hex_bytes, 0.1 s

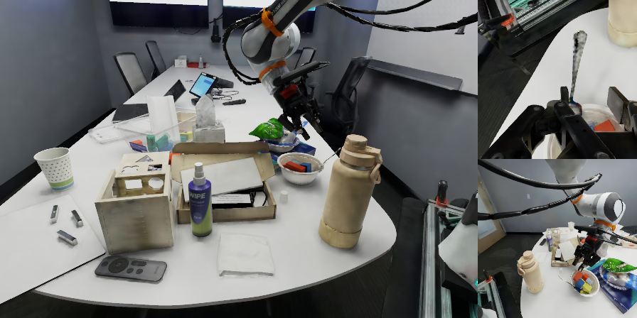R 227 264 714, 53 68 -50, -82 29 -49, 46. Camera 449, 1 45 89, 100 -2 0

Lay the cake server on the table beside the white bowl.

8038097F87FB8017F27D3
